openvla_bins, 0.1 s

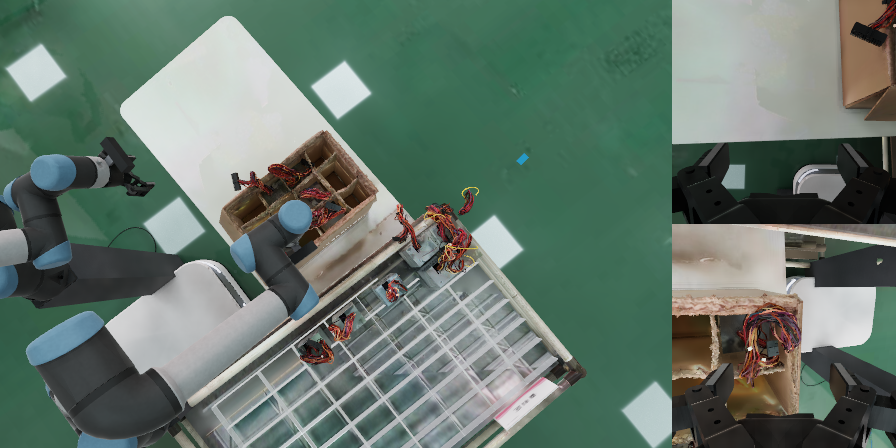R -170 72 1247, -28 31 91, -74 53 -42, 76. L -536 -143 1217, 27 -11 96, 62 78 -8, 85. Camera 1469, 0 -11 -99

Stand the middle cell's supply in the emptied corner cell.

128 128 126 128 128 128 228 128 128 128 128 128 128 255
